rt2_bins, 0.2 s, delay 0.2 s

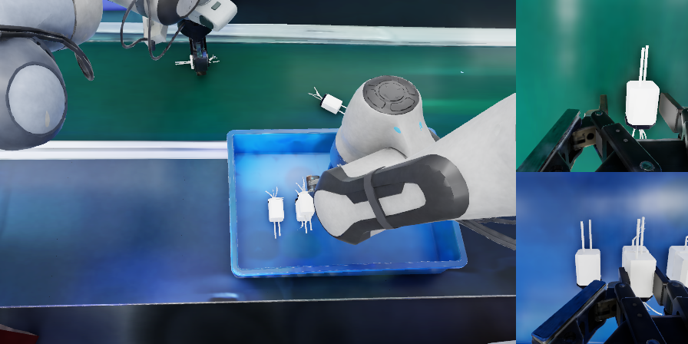R 340 -196 54, 0 -1 -100, -2 100 -1, 27. L 706 72 14, 0 -2 -100, 99 14 0, 55. Camera 0 7 857, 45 -6 -89, -3 -100 5

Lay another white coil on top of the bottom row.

0 128 128 128 128 128 128 255 128 128 128 128 128 128 97
